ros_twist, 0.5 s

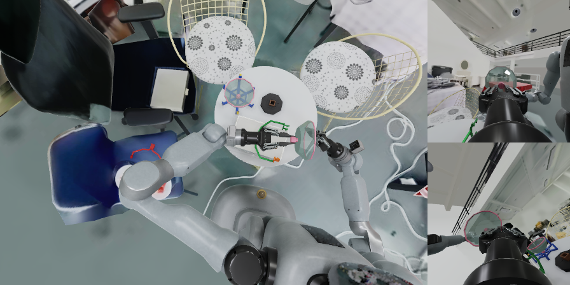R 450 9 254, 24 87 44, 81 7 -59, 4. L 390 66 290, 14 -98 12, -99 -12 10, 23. Camera 221 327 1141, 12 2 -99, 20 -98 0

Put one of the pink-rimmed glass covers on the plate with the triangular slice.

right_twist: {linear: {x: -0.019, y: -0.066, z: -0.031}, angular: {x: -0.04, y: -0.01, z: -0.02}}
right_gripper: {position: 0.021}
left_twist: {linear: {x: 0.001, y: -0.001, z: -0.001}, angular: {x: 0.00, y: 0.00, z: 0.00}}
left_gripper: {position: 0.001}
